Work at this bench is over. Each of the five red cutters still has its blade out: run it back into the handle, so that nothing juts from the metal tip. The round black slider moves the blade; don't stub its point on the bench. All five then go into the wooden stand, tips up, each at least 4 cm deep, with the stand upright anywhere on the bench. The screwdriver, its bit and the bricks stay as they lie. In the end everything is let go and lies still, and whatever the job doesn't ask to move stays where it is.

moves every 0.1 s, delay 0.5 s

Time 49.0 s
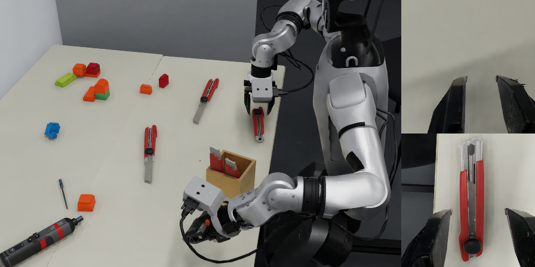C536 R530694532501600493400501504042e557637565 L486692423435570530542500591023e560650409

R502500499
R502500499
hold
hold
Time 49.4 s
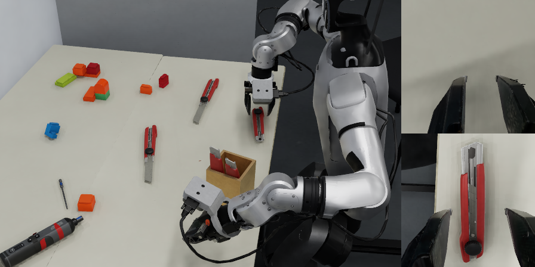C536 R530694532501600494400502505042e556637565 L486692423435570530542500591023e560650409

hold
hold
R500514498
R501527496
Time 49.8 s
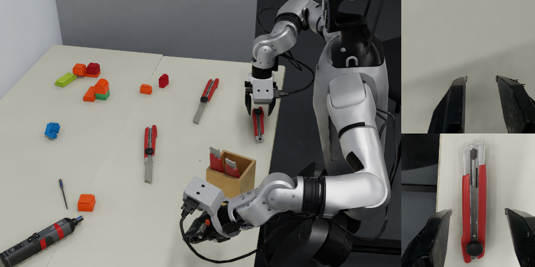C536 R531694531502600493400502505042e555638565 L486692423435570530542500591023e560650409

R501533497500501500496
R497529500
R497520501501501501492
R497512502501500501494
R498506502501500501475
R499503501501500501477
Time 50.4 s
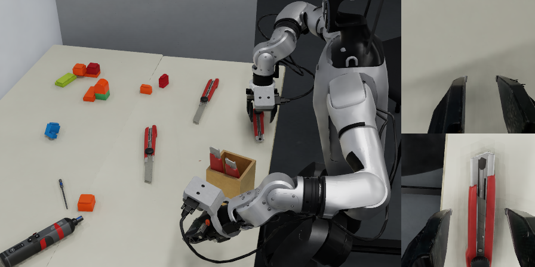C536 R532702530504600492400504505041e555642564 L486692423435570530542500591023e560650409

R500501500501500501485
R500501500500500501485
R500501500500500501485
hold
